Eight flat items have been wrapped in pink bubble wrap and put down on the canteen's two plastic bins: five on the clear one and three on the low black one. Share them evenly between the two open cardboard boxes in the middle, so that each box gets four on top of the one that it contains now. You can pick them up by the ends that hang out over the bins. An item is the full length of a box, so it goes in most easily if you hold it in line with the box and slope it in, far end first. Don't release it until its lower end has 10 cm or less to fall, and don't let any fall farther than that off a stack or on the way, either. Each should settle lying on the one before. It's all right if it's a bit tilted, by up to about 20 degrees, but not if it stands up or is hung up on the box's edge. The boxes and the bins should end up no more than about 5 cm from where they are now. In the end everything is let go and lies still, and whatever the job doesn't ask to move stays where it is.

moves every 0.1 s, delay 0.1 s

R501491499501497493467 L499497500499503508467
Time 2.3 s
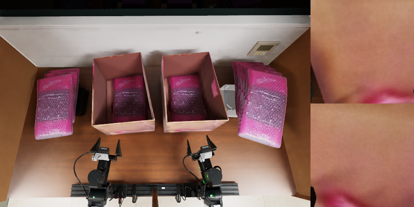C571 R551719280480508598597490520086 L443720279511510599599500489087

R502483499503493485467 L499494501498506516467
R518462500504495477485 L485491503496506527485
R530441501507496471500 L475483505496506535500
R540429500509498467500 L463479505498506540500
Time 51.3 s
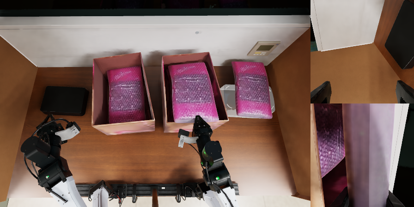C571 R545686300490534594494406533030 L394679294468542585515591461062

R503484540485504501490
R503490537489503502490
R502494531492502502490
R501493520497502502490
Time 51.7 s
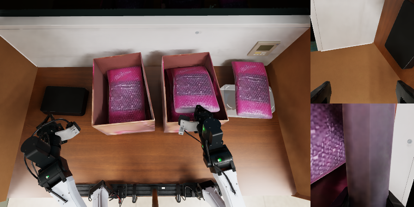C571 R546684310494549587494413549030 L394679294468542585515591461062

R501493513
R501495509500501502533
R501495508500501502533
R501497508500501502525
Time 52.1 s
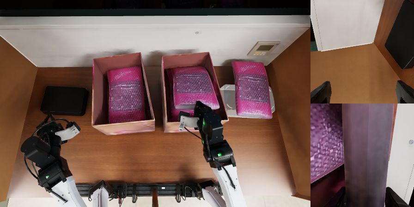C571 R546681311494548587495412548061 L394679294468542585515591461062

R501504507
R501506506
R500506504
R500503502
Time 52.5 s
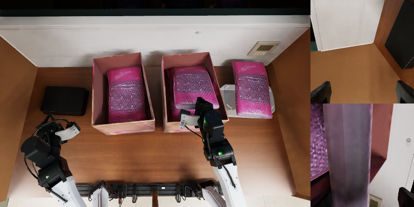C571 R547682313495549587496413549061 L394679294468542585515591461062

R499502501
hold
R499502500
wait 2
R499496491
R499491481500498500500
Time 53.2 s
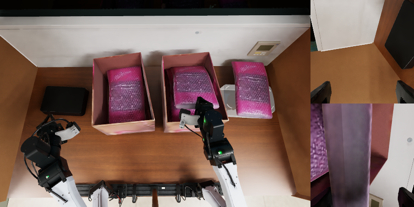C571 R547683312495551586496414551061 L394679294468542585515591461062

R506484473503494500500
R513474469509489502500
R535474474515489502500
R551487481517490501500
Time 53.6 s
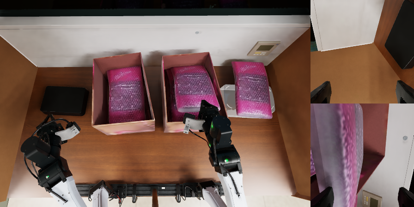C571 R554672306491539591499408540062 L394679294468542585515591461062

R560513488512491500500
R559528492509490500500
R558537493508489501500
R556542493508489502500
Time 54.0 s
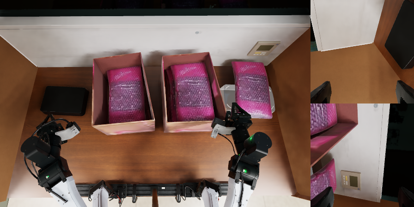C571 R587671303496517599498401517062 L394679294468542585515591461062

R554555495505490504500
R553565497503491506500
R548573497502493507500
R545578498501494508500
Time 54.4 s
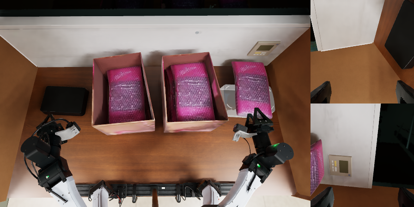C571 R608682302495505600494400505062 L394679294468542585515591461062

R539584498499495510500
R537588499497496511500
R532591499496497511500
R529591498496498511500
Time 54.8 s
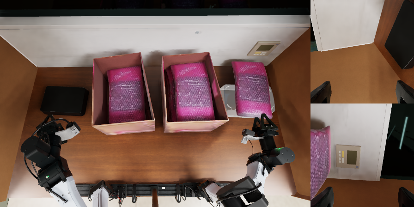C571 R625704303492500600493400499062 L394679294468542585515591461062

R525586498497499510500
R524579498497500509500
R519559499497500508500
R515541500498500506500
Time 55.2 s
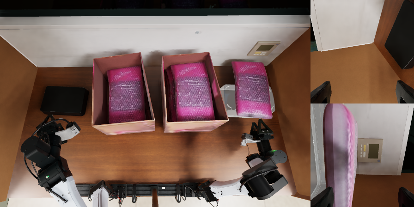C571 R635729302492500600498400500062 L394679294468542585515591461062

R506522499499500504500
R501514499498500504500
R498509498498501504500
R498508498498501503500
